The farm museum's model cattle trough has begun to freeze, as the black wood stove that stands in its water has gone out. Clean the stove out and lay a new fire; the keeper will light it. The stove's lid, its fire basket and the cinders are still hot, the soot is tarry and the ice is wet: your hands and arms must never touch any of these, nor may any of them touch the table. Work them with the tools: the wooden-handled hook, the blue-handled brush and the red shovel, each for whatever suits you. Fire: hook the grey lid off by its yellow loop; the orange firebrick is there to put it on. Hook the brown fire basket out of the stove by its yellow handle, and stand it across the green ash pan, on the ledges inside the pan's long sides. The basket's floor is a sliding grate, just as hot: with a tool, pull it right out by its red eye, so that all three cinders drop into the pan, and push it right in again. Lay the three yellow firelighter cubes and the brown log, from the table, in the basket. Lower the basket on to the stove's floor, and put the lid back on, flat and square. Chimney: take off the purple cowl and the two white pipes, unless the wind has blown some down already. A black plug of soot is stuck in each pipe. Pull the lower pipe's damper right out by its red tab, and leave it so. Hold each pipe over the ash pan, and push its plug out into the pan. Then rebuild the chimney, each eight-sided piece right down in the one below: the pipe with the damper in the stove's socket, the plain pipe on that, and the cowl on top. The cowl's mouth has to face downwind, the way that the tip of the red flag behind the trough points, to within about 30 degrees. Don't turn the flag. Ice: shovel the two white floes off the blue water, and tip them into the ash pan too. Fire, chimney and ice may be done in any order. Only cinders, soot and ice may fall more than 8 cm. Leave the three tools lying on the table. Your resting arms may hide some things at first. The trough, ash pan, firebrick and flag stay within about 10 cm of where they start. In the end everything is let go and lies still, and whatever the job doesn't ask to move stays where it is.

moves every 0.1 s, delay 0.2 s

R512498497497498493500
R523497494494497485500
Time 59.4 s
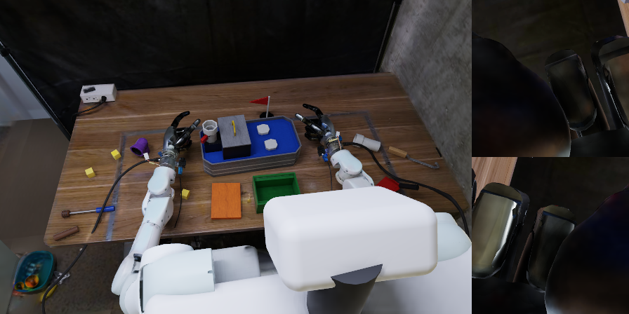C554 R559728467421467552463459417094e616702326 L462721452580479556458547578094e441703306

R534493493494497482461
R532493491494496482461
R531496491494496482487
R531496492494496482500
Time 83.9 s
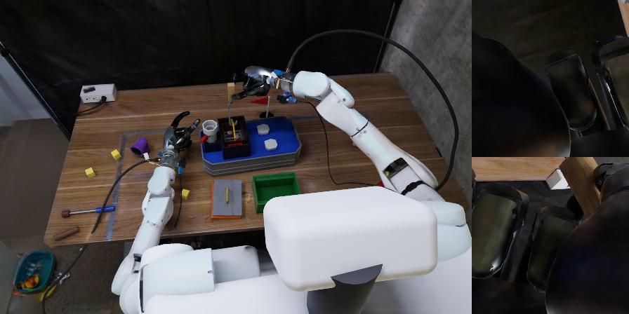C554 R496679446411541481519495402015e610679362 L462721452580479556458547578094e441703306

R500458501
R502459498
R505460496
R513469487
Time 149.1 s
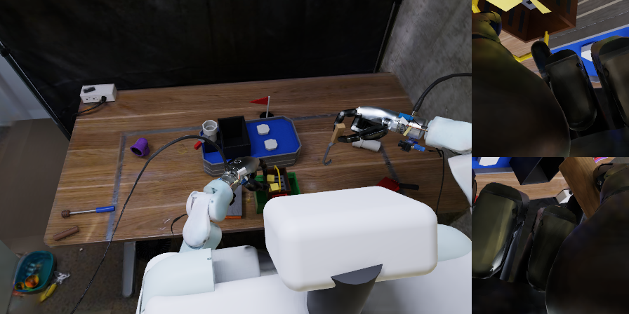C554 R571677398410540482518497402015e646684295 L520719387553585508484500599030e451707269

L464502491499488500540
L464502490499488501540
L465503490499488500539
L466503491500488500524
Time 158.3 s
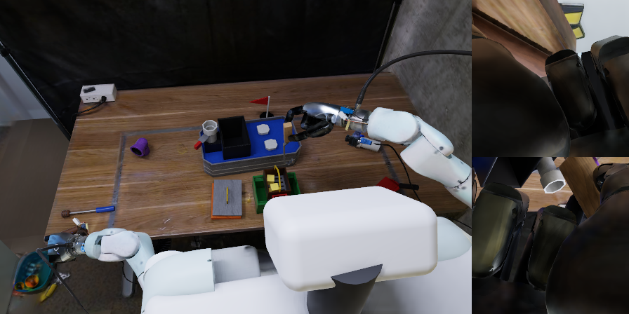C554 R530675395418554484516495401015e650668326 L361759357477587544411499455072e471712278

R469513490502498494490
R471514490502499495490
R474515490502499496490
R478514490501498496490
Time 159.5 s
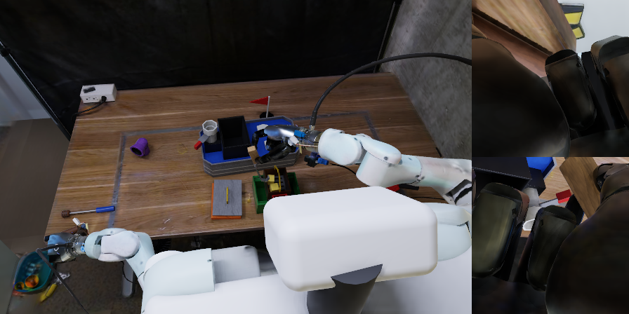C554 R513690388426565484516495401015e638667349 L361759357477587544411499455072e471712278

R495504497
R496505497
R498503499
Re499497504
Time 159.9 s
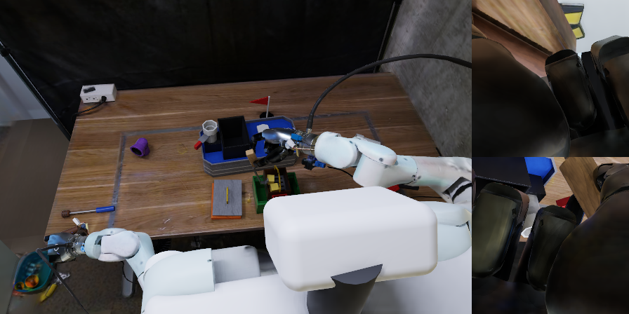C554 R512692387427566484516495401015e637667350 L361759357477587544411499455072e471712278

Re499496504
hold
hold
hold
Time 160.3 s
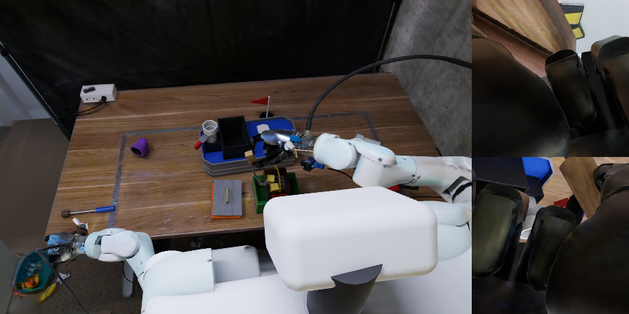C554 R511692387426566484516495401015e637666351 L361759357477587544411499455072e471712278

hold
R503505500500501498490
R506511500500502497490
R506510500501502498490
R506509500
R507508500
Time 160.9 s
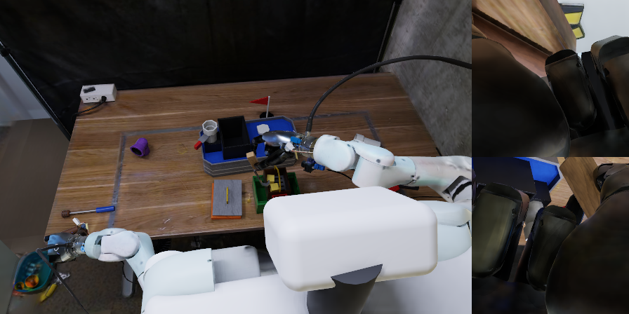C554 R513695387428568486514495401015e638666350 L361759357477587544411499455072e471712278

R508507500
R509505501
R510505501e511490492
R511504501e511488492
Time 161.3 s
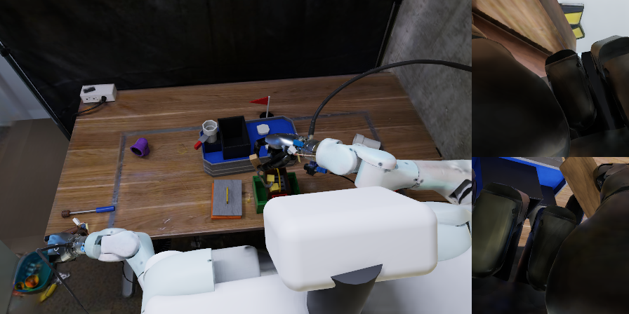C554 R516698387428568486514495401015e642664346 L361759357477587544411499455072e471712278

R512502503
R511501503
R511501502
R507501502
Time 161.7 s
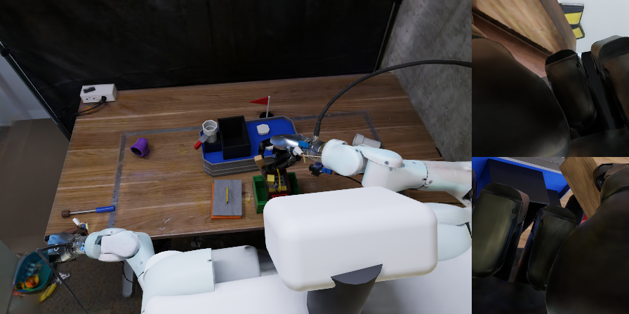C554 R519698387428568486514495401015e645661343 L361759357477587544411499455072e471712278

R504501502
R495497500
R489493500
R486485498
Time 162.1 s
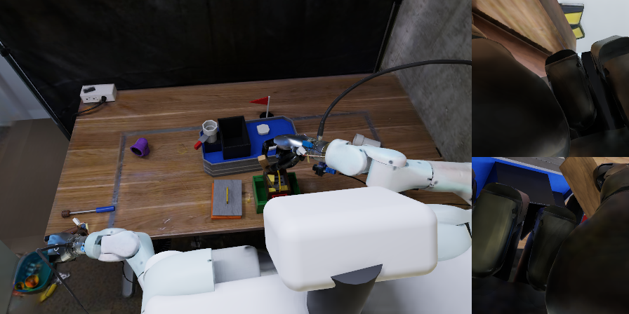C554 R521699388428569487513495401015e646660342 L361759357477587544411499455072e471712278

R487480498500499502490
R493474500500500505490
R499469502500500507490
R503468504501500507490e512488489
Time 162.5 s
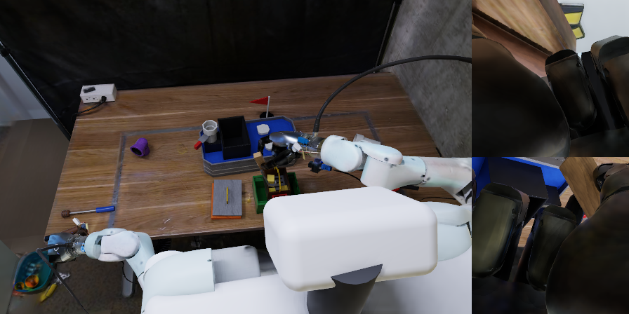C554 R517692387427566486514493401015e643661346 L361759357477587544411499455072e471712278

R506471506500501506490e512487489
R505482507501501503490
R503493505
hold
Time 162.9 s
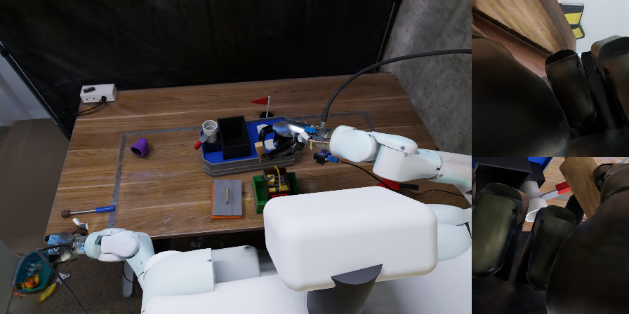C554 R518682389421560486514495401015e646659343 L361759357477587544411499455072e471712278

hold
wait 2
R511493502500500501490 L512494503501505499490
R523487504500500503490 L525488505502509499490
R534489509500502503490 L530483506503511500490
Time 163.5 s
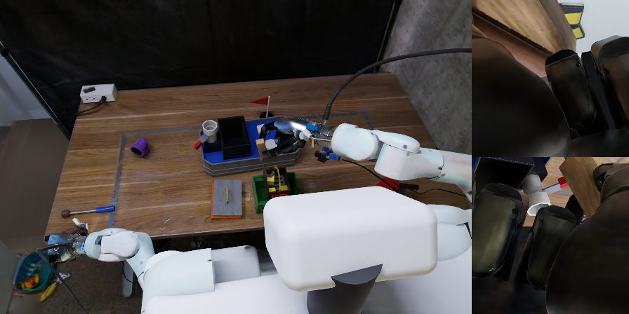C554 R518680388421559484516495401015e648656338 L363759358479587545410501457072e472712275

R538495510499503501490e515506448 L529481506503511500490
R539500506498501502490e505539451 L529481506503511500490
R540499506497502505490 L529482507503511500490
R541504507496503505490 L529483507503511500490e500491471
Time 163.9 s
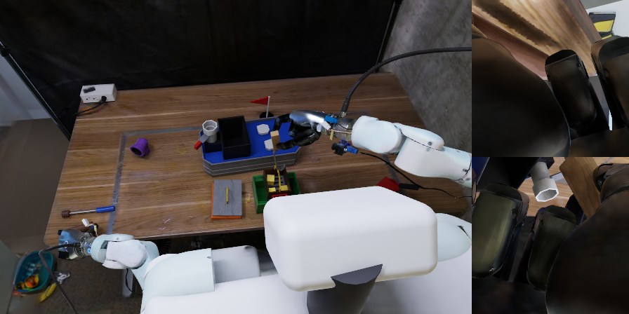C554 R530674391419557485517498401015e655654322 L376754361489585551404505472072e475710265

R538505506496502505490 L529482506503511500490e499490472
R536505507497502505490 L528482506502512501490
R537505508498502505490 L530483507503512500490
R536505507499501505490 L530483507504513500490
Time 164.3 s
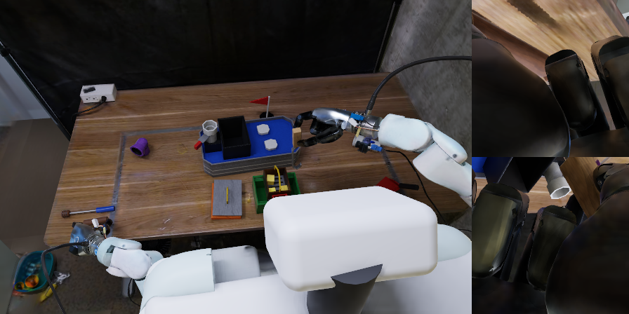C554 R545675393416552484516496401015e654667307 L390749364500583555401508488072e476706255

R536504508499502504490 L529484507504514500490
R536504508499502504490 L528485505503513501490
R536503508499501504490 L526484505502511501490
R536503508499502504490 L529485507503511500490
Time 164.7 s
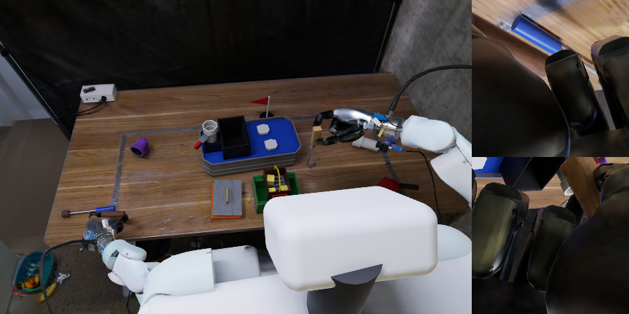C554 R558676395413547484516496401015e652673297 L403744367513580558401510508072e477702246

R536501508499502505490 L530485509504511500490
R522500504499501503490 L530486507503511501490
R509500503 L530485508503511501490e492491486
L531486509503512500490
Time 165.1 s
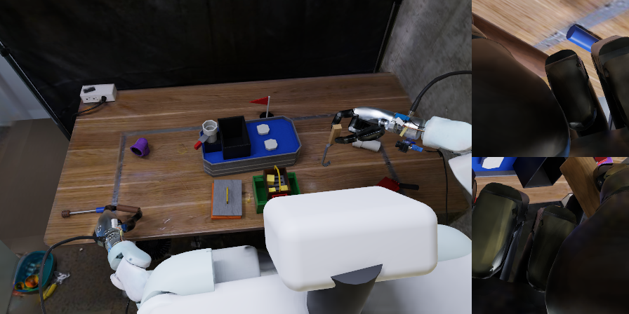C554 R571677398411543485515495401015e651676293 L416740370523578558403512523072e476699240

L531486508503512500490
L530487508503511500490
L531487509503511500490
L532487509504512500490
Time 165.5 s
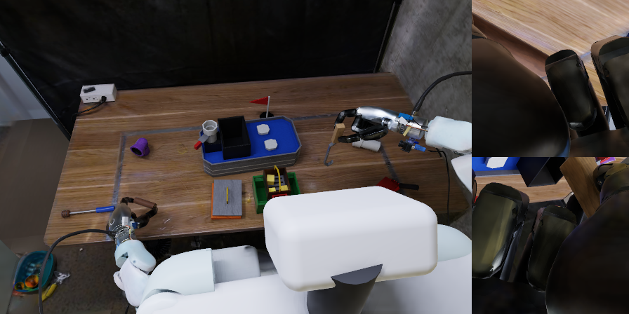C554 R571677398411543485515495401015e651676293 L429737373534575556409513539072e473695236

L532487509504512500490
L530489508504513500490
L531489509504514499490
L529490508503513500490
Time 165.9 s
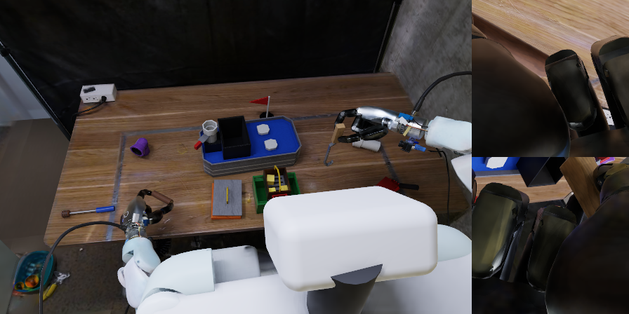C554 R571677398411543485515495401015e651676293 L444733376546571553418513555072e470694234

L529490509504512501490
L531489510504511500490
L532490510504511499490
L532489511504511500490
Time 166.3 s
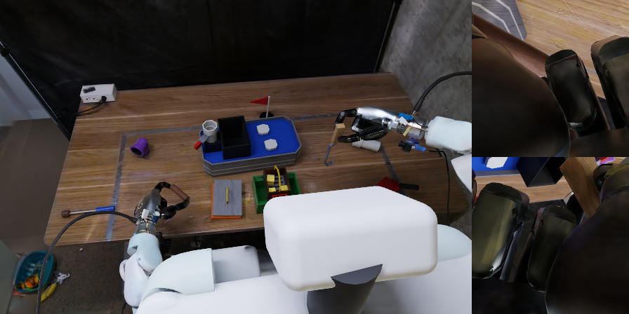C554 R571677398411543485515495401015e651676293 L458730379557568546430512570072e465694235

L532490510504511500490
L533490510504511499490
L533491510504512499490e484505512
L533491511504512500490e483506514
